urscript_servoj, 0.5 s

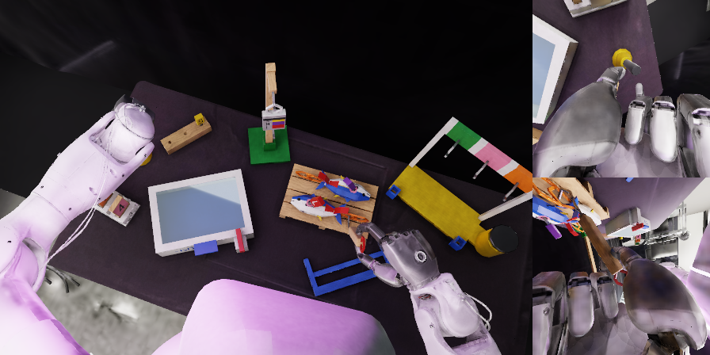R joints 8 -58 68 114 -118 -8 16, 389 -117 181, 24 70 -67, -87 -15 -47, 16, tips -47 -81 193, -46 -107 194, -27 -77 97, -7 -80 91, 11 -88 81. L joints 66 -62 22 81 -124 44 -17, 500 471 126, -16 47 -87, 94 33 0, 35, tips -50 73 194, -49 116 194, -27 77 97, -6 80 92, 12 87 83. Camera 179 28 1032, 32 10 -94, 28 -96 0
servoj([0.1443, -1.0091, 1.1876, 1.9848, -2.0508, -0.1317, 0.2775]) # right
rq_move(210) # right
set_thumb([-0.047, -0.081, 0.193]) # right
set_index([-0.046, -0.107, 0.194]) # right
set_middle([-0.027, -0.077, 0.097]) # right
set_ring([-0.007, -0.080, 0.091]) # right
set_little([0.011, -0.088, 0.081]) # right
servoj([1.1503, -1.0818, 0.3806, 1.4066, -2.1652, 0.7614, -0.2987]) # left
rq_move(164) # left
set_thumb([-0.050, 0.073, 0.194]) # left
set_index([-0.049, 0.116, 0.194]) # left
set_middle([-0.027, 0.077, 0.097]) # left
set_ring([-0.006, 0.080, 0.092]) # left
set_little([0.012, 0.087, 0.083]) # left

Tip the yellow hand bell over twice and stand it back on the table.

servoj([0.1898, -0.9865, 1.1755, 1.9641, -2.0506, -0.1018, 0.2815]) # right
rq_move(255) # right
set_thumb([-0.048, -0.080, 0.194]) # right
set_index([-0.045, -0.107, 0.194]) # right
rq_move(158) # left
set_index([-0.048, 0.115, 0.194]) # left
